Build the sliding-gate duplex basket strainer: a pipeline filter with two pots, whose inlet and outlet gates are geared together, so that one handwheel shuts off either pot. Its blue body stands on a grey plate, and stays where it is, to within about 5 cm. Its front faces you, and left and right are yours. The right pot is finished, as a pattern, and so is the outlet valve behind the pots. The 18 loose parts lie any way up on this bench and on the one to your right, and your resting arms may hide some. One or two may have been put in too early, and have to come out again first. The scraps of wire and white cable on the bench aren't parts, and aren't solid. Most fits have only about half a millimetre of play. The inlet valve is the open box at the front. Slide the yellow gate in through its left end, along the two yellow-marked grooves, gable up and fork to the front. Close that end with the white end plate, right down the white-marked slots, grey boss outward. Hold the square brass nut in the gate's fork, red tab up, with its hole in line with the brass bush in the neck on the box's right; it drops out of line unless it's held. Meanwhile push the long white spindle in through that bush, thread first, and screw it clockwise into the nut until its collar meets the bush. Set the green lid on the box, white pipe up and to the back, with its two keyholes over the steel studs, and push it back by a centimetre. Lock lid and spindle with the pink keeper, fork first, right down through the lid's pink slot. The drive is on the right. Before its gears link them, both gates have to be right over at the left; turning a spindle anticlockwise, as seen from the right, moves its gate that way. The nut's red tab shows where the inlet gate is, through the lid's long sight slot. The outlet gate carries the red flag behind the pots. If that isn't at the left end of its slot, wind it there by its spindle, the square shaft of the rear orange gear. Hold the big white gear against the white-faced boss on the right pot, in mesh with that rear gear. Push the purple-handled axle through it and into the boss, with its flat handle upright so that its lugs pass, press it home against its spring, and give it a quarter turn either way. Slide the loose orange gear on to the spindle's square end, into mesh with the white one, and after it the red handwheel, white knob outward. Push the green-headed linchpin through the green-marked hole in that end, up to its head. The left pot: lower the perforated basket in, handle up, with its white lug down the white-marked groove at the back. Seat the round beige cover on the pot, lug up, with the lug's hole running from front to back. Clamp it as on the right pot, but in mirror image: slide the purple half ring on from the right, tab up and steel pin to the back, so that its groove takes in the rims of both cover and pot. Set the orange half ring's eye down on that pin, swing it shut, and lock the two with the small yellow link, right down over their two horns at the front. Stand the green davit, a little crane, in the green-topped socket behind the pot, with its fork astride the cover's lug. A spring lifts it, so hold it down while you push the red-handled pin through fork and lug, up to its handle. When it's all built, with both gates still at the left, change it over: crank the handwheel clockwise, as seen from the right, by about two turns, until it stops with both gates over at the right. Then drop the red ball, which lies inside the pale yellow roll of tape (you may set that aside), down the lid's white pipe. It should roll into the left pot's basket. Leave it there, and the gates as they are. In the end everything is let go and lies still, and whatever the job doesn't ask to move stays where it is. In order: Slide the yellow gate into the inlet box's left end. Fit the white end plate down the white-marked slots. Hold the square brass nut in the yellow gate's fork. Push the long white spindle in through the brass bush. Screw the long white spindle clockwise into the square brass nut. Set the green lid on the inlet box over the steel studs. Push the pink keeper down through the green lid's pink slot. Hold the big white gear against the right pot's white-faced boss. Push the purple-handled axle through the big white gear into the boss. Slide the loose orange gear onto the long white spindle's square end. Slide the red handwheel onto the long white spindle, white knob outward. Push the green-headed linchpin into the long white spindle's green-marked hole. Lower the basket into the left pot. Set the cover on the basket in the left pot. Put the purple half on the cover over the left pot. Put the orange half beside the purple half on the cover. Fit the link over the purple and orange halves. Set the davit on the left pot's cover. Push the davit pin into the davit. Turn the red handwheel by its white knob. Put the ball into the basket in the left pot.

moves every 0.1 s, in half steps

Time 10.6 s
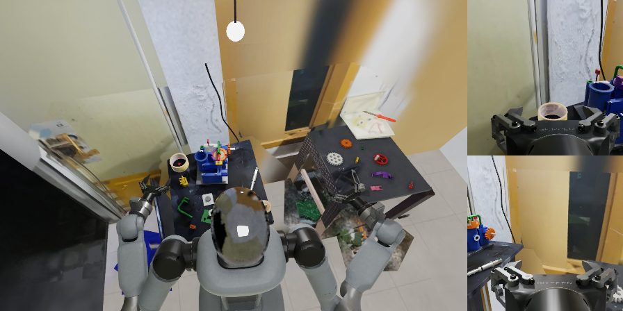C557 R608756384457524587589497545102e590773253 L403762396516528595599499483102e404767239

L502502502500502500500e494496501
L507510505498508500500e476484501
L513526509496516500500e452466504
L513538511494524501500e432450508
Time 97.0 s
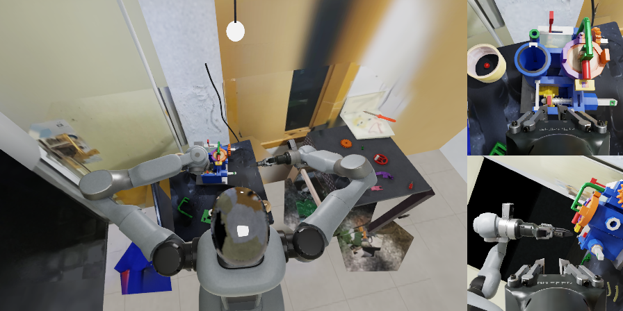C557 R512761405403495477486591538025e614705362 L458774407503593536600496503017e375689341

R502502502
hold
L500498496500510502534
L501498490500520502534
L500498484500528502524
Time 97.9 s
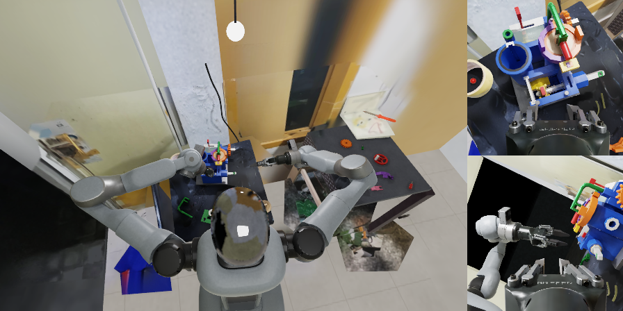C557 R512761405403496477487591538025e614705362 L459773400513594533594498466051e372684334

L500506466498536502500
L496508464498536504500e554340458
L484508468501534508500e552376462
L490512463499534506500
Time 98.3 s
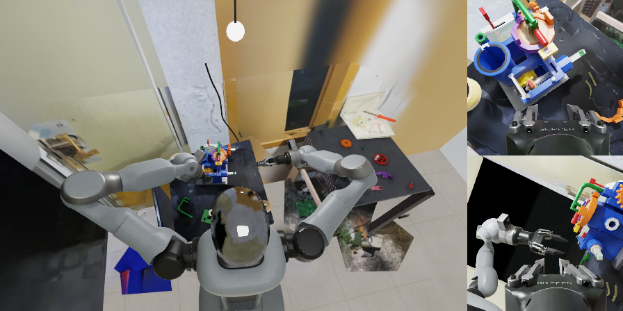C557 R512761405403496477487591538025e614705362 L460774393520594528582500442051e379661327

L496512462498536504500
L497514460498536502500e516468484
L497516460498534502500e513476486
L497518460498534504500
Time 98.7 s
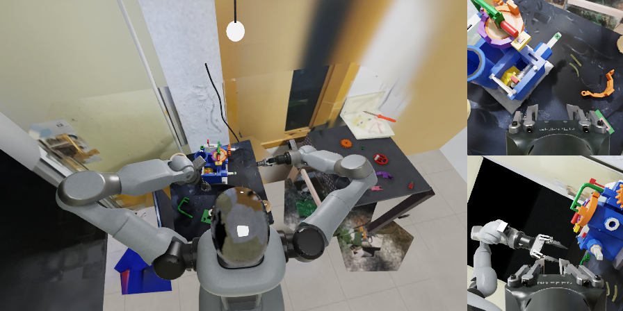C557 R512761405403496477487591538025e614705362 L460777386524594522566501425051e382656324

L501518460498536504500
L503518459498536502500e520476500
L501520460496536502500e534462502
L496520462498536504500
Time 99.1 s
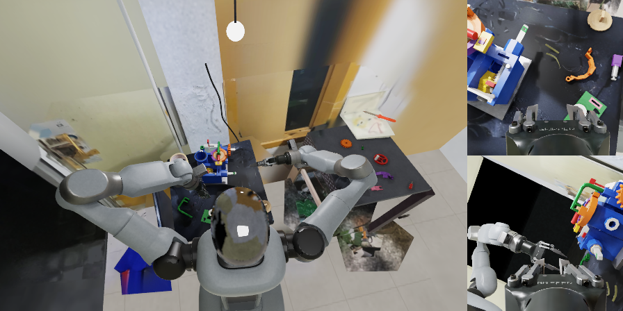C557 R512761405403496477487591538025e614705362 L461781377527595513539502408051e385652324

L500522464498534502500
L502522464498534502500e542468513
L500524464498536502500e552460516
L496522466498536504500
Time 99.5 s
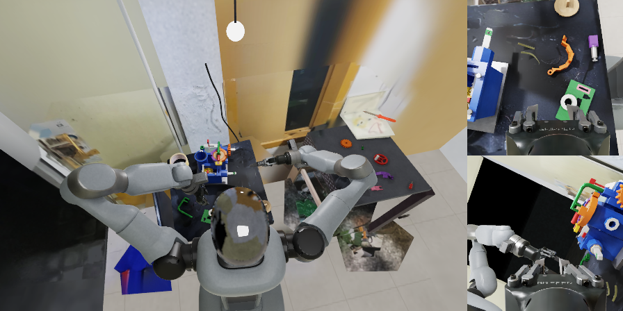C557 R512761405403496477487591538025e614705362 L461785371529596506516502401051e391647325

L499522470498534504500
L500516480498520502500
L500514484498518500500
L500516482500522502500
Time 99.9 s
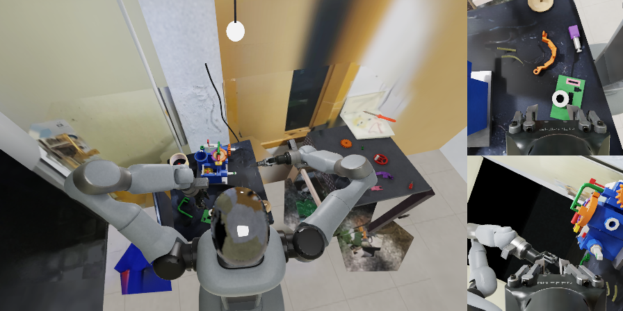C557 R512761405403496477487591538025e614705362 L461788366527596500495501400051e394647329

L500516484500520502500
L503510488498512500500
L501508492498512500500
L499510494500516502500
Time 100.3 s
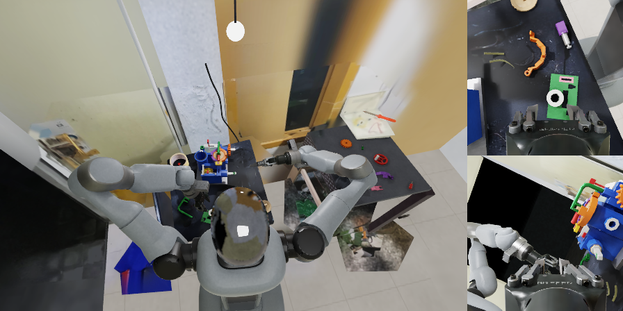C557 R512761405403496477487591538025e614705362 L461791363526596496484501401051e395647331

L501512492500516502500
L503512490500516500500
L501508494500512500500
L500504498
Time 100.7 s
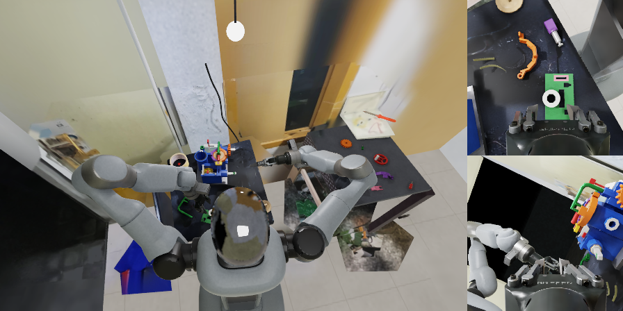C557 R512761405403496477487591538025e614705362 L461792362525597494475501403051e397648333

hold
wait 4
L508528497498500500500
L514556496
L511558495
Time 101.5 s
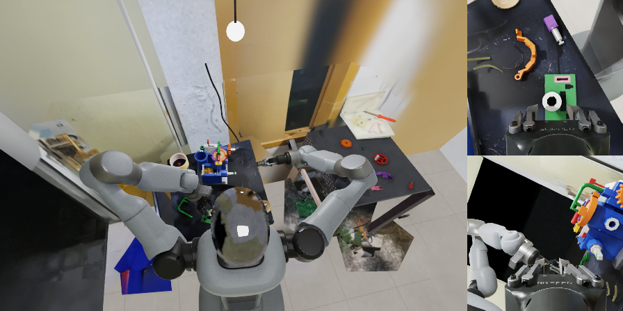C557 R512761405403496477487591538025e614705362 L463799361525597493474500403051e399652340

L511548495
L508530497
L504518498
L502510502
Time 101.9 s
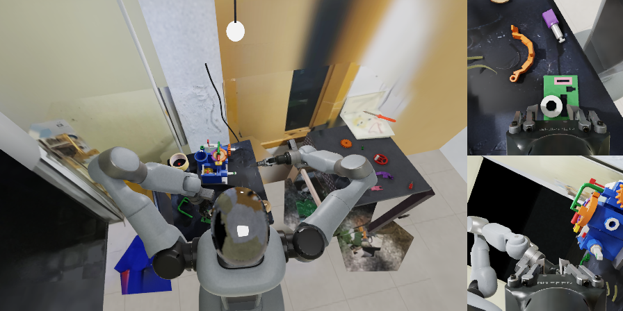C557 R512761405403496477487591538025e614705362 L464805360525596493474500403051e400656346

L500506502
L500502502500500500471
L500500502500500500471
L500500502500500500480
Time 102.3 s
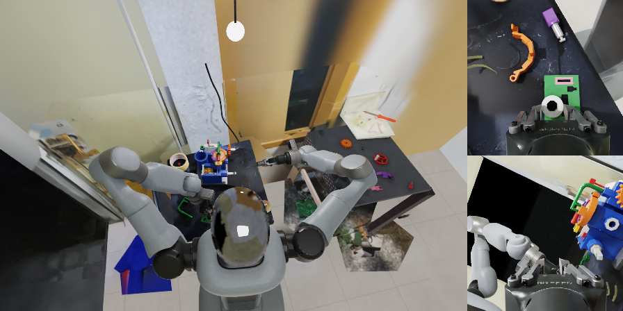C557 R512761405403496477487591538025e614705362 L464806361525597493474500403038e400656346

L500500500500500500485
L500500500500500500485
L500500500500500500485
L500492500
L500482500
L500442500
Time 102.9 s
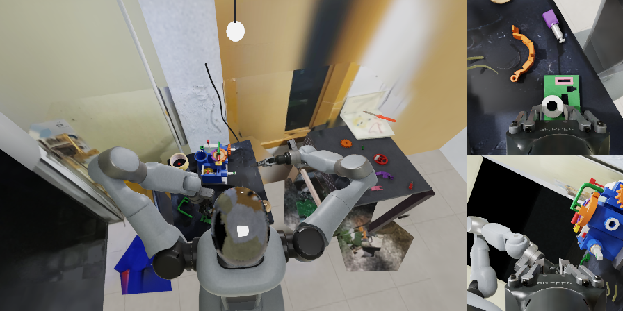C557 R512761405403496477487591538025e614705362 L464804361525597493474499403038e400655345

L502408500
L502392504
L500394504
L500394504
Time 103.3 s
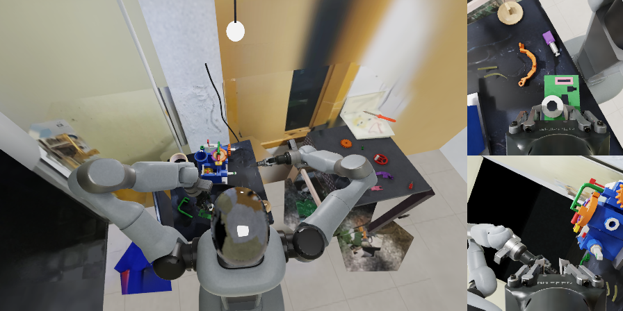C557 R512761405403496477487591538025e614705362 L464781360525596492474499403038e398643327

L502394504
L501438506
L501482508
hold
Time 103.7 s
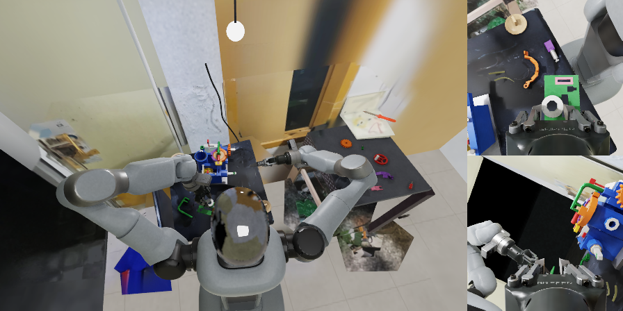C557 R512761405403496477487591538025e614705362 L464771361525596493474500403038e397640318

hold
L498498514e501502508
L498498553500492500490e501512528
L498498601502486502490e504524556
L496500637502480502490e504534574
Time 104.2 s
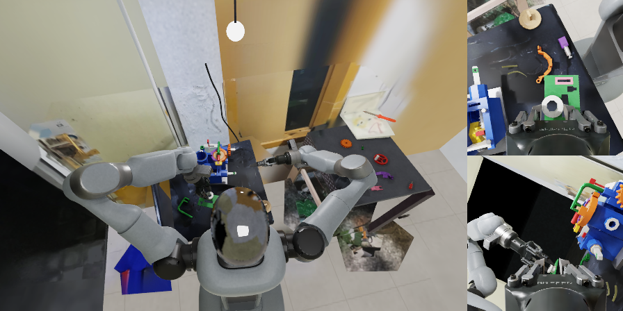C557 R512761405403496477487591538025e614705362 L464771374525597494480499402038e397643325

L494504658504476500490e505544582
L492508658504476498490e505552580
L490510640502476498490e506552572
L489510612500480498490e504546556
